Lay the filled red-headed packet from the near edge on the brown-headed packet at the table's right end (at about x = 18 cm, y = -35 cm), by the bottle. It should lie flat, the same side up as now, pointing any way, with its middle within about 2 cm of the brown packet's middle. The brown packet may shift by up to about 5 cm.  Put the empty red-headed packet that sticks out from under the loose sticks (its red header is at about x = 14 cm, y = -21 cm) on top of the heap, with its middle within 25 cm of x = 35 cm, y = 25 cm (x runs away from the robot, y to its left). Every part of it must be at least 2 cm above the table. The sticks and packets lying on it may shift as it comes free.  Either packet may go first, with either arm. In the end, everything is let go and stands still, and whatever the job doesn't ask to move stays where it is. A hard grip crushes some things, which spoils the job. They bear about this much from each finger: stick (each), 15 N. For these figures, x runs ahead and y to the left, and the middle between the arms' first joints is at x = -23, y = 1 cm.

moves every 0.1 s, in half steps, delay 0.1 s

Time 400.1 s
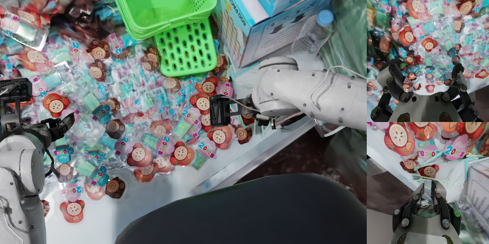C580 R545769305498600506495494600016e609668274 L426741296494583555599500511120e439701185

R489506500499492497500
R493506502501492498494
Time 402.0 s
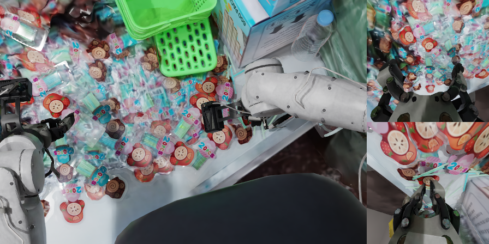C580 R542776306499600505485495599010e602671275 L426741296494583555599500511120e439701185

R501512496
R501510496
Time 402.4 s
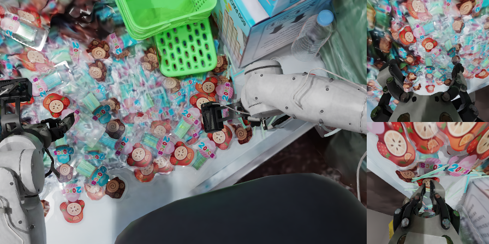C580 R542777306499600505485495599010e602671275 L426741296494583555599500511120e439701185

R501508496
R501506496
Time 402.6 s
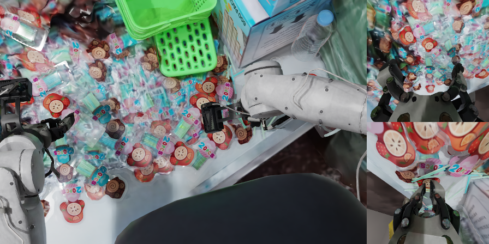C580 R542778306499600505485495599010e602672275 L426741296494583555599500511120e439701185

R501506496
R501508498
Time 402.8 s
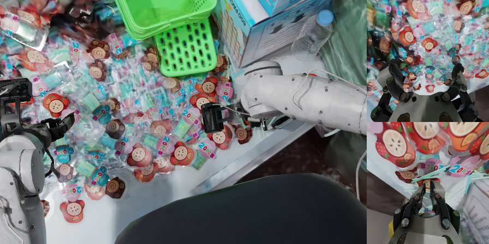C580 R542778305499600505485495599010e601672275 L426741296494583555599500511120e439701185

R501508498
R501508496
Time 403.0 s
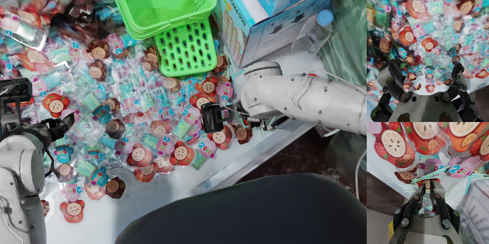C580 R542779306499600505485495599010e601672275 L426741296494583555599500511120e439701185

R500500500
hold
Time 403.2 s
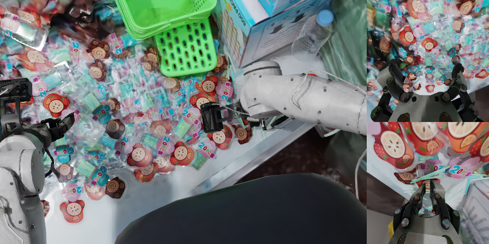C580 R541779306499600505485495599010e601672275 L426741296494583555599500511120e439701185

hold
hold
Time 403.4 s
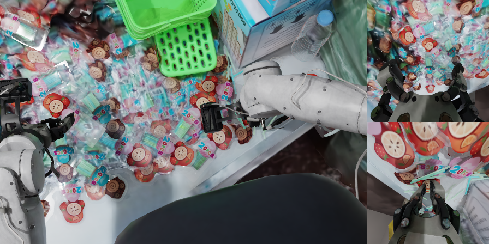C580 R542779306499600505485495599010e601672275 L426741296494583555599500511120e439701185

R500498500500500500506
R500496500500500500506
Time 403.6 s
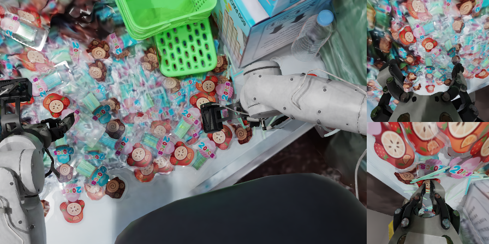C580 R542779306499600505485495599011e601672275 L426741296494583555599500511120e439701185

R499496502500500500526
R497498501502500501523
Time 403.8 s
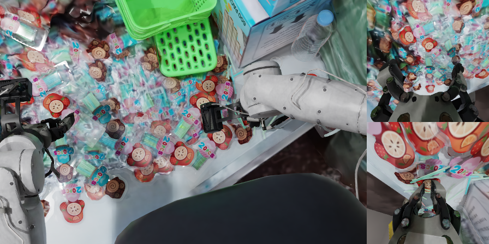C580 R542779306499600505485495599019e601672275 L426741296494583555599500511120e439701185

R499498504502500501534
R501500503500500500523
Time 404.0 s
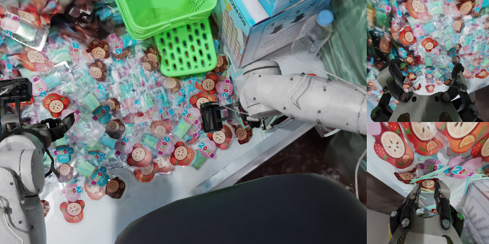C580 R541778306499600506485494599039e601672275 L426741296494583555599500511120e439701185

R501502504500500500525
R498502506499500502515
